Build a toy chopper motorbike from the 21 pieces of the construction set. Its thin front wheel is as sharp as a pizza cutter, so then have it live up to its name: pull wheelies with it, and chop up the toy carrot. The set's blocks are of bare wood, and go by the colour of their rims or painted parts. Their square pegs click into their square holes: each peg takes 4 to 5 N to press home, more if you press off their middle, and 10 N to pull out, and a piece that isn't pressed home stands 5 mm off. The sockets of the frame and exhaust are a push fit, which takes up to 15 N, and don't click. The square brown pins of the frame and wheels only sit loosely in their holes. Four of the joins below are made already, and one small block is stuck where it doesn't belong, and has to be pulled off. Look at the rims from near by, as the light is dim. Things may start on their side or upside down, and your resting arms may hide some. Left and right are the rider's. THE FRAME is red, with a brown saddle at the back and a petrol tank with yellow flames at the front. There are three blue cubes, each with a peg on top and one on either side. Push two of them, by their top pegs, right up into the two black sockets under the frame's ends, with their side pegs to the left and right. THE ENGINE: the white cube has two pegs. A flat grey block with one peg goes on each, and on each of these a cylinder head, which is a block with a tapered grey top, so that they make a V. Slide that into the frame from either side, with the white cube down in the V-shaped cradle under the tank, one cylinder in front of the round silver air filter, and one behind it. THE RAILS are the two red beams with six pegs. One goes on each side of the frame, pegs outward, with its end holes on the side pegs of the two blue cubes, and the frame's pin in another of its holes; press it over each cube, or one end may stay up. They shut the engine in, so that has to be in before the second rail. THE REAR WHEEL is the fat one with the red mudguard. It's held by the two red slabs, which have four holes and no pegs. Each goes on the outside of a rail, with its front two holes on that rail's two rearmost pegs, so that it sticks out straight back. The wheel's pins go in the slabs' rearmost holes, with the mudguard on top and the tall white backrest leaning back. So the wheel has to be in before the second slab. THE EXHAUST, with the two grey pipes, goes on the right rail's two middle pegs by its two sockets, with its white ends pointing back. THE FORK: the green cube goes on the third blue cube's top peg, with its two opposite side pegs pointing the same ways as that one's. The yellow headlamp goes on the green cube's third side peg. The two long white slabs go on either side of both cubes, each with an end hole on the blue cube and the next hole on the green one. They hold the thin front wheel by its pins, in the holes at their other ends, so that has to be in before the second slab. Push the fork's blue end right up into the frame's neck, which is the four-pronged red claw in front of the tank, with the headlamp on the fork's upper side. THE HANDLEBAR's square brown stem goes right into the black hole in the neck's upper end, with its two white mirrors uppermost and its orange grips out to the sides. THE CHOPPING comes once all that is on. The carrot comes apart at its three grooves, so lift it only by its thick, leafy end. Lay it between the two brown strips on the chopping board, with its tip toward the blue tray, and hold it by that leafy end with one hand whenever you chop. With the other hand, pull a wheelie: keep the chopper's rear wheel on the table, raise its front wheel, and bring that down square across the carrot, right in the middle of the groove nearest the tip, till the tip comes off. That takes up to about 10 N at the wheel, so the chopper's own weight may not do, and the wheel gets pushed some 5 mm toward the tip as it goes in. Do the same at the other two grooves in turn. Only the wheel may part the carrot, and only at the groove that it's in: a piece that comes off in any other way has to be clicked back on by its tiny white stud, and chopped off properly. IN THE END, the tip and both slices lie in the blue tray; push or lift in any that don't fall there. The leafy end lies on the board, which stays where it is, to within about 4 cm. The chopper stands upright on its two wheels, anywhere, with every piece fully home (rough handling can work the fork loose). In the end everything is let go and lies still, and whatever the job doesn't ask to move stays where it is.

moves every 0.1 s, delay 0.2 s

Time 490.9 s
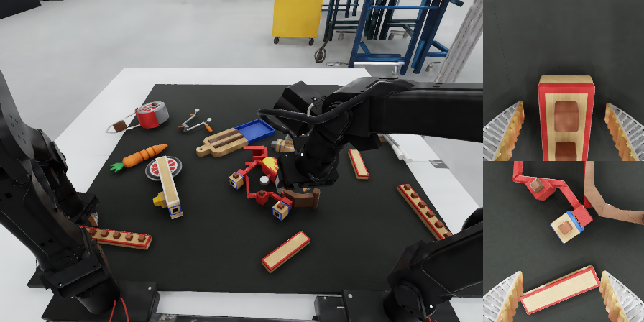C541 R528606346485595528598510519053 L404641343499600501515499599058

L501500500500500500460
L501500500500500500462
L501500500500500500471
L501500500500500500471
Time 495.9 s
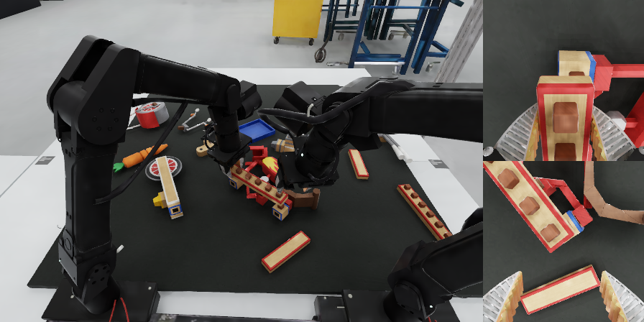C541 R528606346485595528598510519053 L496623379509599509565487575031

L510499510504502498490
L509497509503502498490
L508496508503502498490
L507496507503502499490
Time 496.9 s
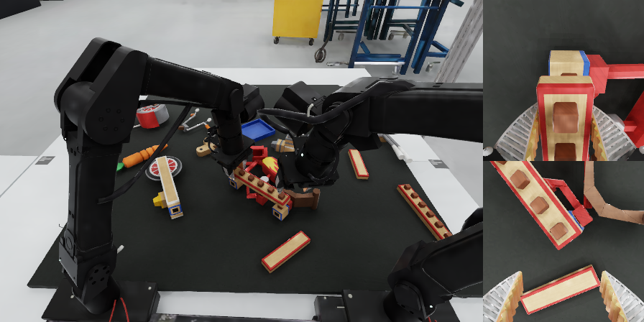C541 R528606346485595528598510519053 L498625379509599510566486574031

L506494507503502498490
L506494507503502499490
L505494507503502499490
L505494507502502499490
L505494506502502499490
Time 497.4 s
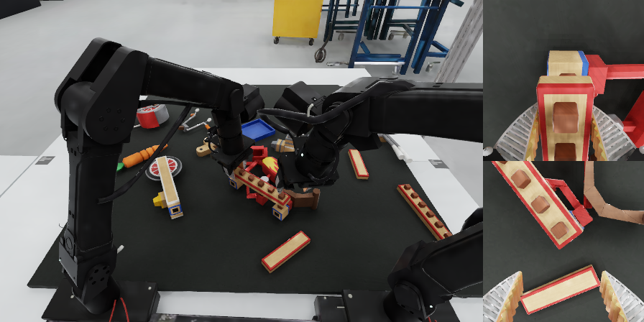C541 R528606346485595528598510519053 L498625380510599510566486574031

L505494506502502499490
L505494507502502499490
L505494507502502499490
L505494507502502499490
L505494507503502499490
L505494507503502499490
L504495506
L505495505
L505495506
L505495506
L505495505
L505495505
L505495506
L505495506
L505495506
L505495506
L505495505
L504495505
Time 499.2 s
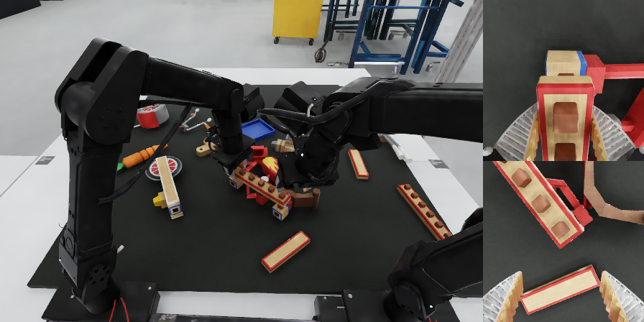C541 R528606346485595528598510519053 L499625380510599511566485574031

L502497503
L502498503
L501498502
L501498502
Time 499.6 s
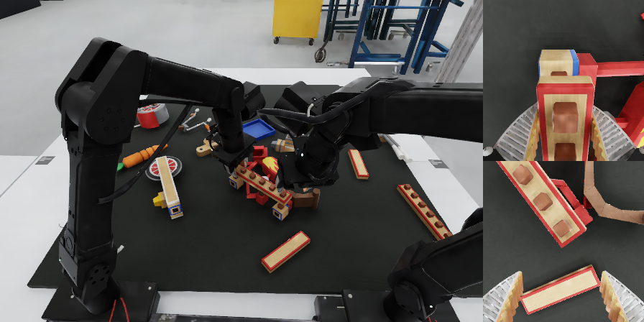C541 R528606346485595528598510519053 L499624381511599512566484573031

L501501502500501501490
L500504502499502502490
L499507501497502503490
L497508499496502504490
L496505498497502503490
L495502496497501503490
L495500496498501502490
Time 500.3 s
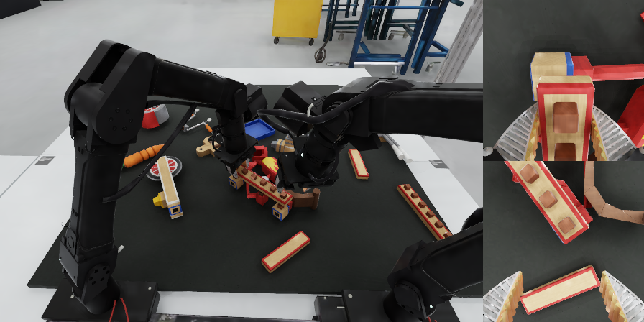C541 R528606346485595528598510519053 L500626382510599511568486572031

L495500496498500502490
L495500496
L495500496
L495500496
L495500496
L495500496
L496500497
L496500498
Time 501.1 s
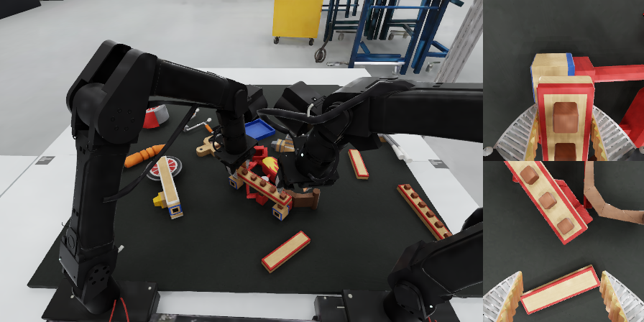C541 R528606346485595528598510519053 L500626381509599510568487572031

L498499499
hold
hold
hold
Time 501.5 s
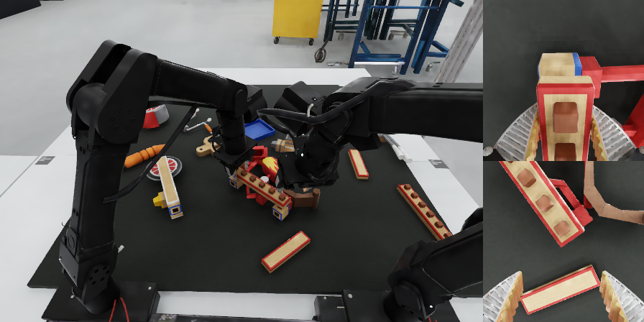C541 R528606346485595528598510519053 L499627381508599509568488572031

hold
L499499501
L498500500
L498501500
L498501500
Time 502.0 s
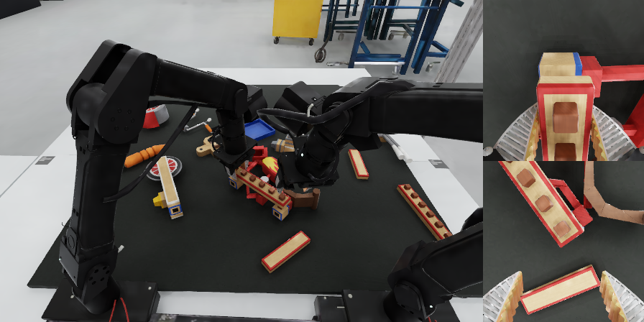C541 R528606346485595528598510519053 L499626381508599508569489572031

L498501500
L498501500
L498501500
L498501500
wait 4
L499503499
L499505500499500501490
L498507499
L499508500498500501490
L499510499
L498513498497500502490
L499513498497500502490
L498513498497500502490
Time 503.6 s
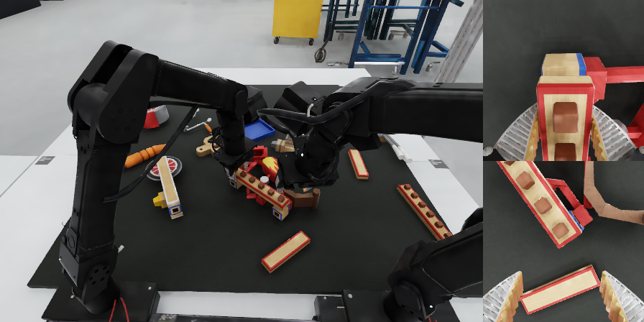C541 R528606346485595528598510519053 L499628380507599507569490572031

L497514497497500503490
L496516496496500504490
L495516495496500504490
L494515494496500504490
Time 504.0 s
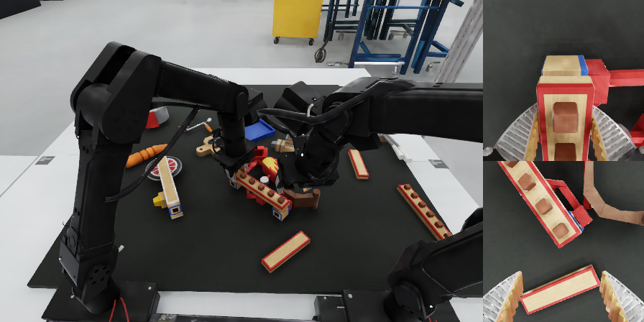C541 R528606346485595528598510519053 L499629380507600507569491572031

L492518492495500505490
L492519491494500505490
L490521490494500506490
L489523488493500506490
L488524487493500507490
L487526486492500507490
L486529484491500508490
L485530484491500508490
L500500500500500500490
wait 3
L499503499
L499504499
L499506499499500501490
L498508498498500502490
L497511497498500502490
L496513496497500503490
L495515495496500503490
L494517493496500504490
L492520492495500505490
L492521491494500505490
L490523490494500506490
L489526488493500506490
L488527487492500507490
L487530485492500508490
L485532484491500508490
L484533483490500509490
L483535482490500509490
L482537480489500510490
L481539479489500511490
L479541477488500511490
L477543476487500512490
L475543476487500513490
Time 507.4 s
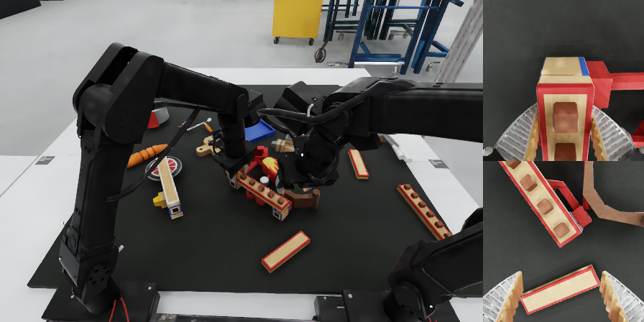C541 R528606346485595528598510519053 L499630380507600506569491572031

L475544475487500514490
L474546473486500514490
L473547472486500515490
L500500500500500500490
hold
L498503498
L498504498
R506502506499501499500 L498504498499500501518
R511504513 L498504498499500501518
R526508529497503496500 L498500498499500501516
R537512541496503494500 L498497498
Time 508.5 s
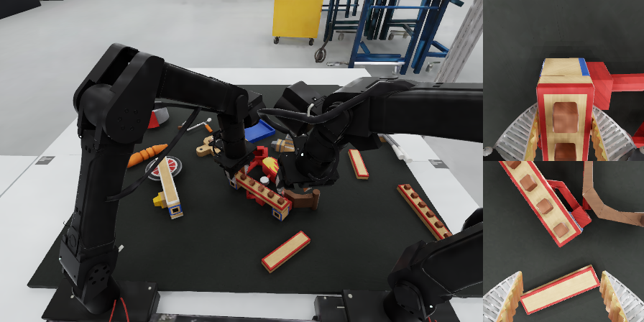C541 R529606347485595528598510517053 L499630380507600506569491572048

R545516552494503493500 L498487498
R545513558494501494500 L497478499500501500500
R545511562494499496500 L494466499501507500500
R547511563494499497500 L491455500504512499500
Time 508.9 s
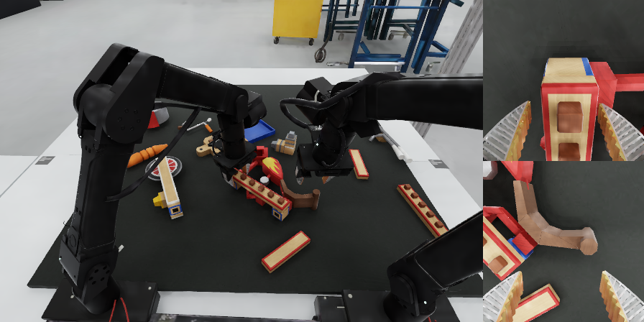C541 R546612361497597523600502505053 L498630379506600504569493572048

R548512563494499498500 L484452498506524498500
R549514561493499499500 L475453497507534499500
R549515559491499500500 L467461496508543500500
R550517556490500501500 L462472491507548503500
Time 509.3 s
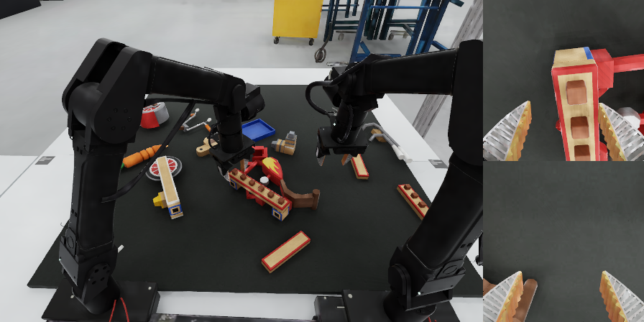C541 R564616383503598517600497499053 L495620379508599507581490557048

R549517552489501502500 L461477489507551504500
R548518548488501503500 L464477491507553504500
R542518539488501503500 L465475492508554504500
R536519529488501504500 L465475492509555504500
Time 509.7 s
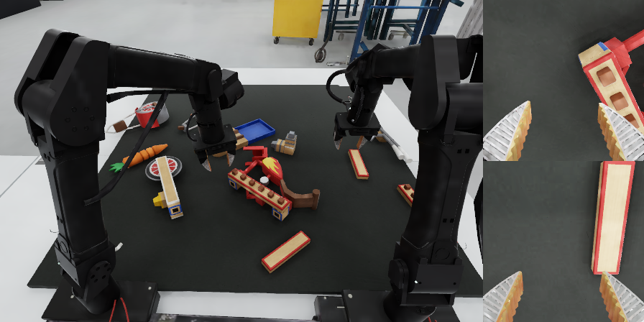C541 R582619404505599512600496494053 L484614376508599508598491515048

R523517512488500505500 L466477490508553505500
R513515502489499505500 L468478491508551505500
R503512493490499505500 L476482492507542504500
R498510491492499504500 L482486493505533503500
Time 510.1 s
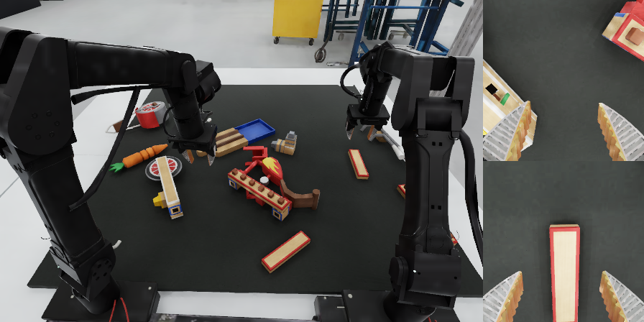C541 R594622416505600507600496491053 L473608374509599511594496465048

R497510491494499504500 L490489495503521501500
R497511493495499504500 L495492497502512500500
R498511495495499504500 L497493497502506499500
R498511495495499504500 L498492498502503499500
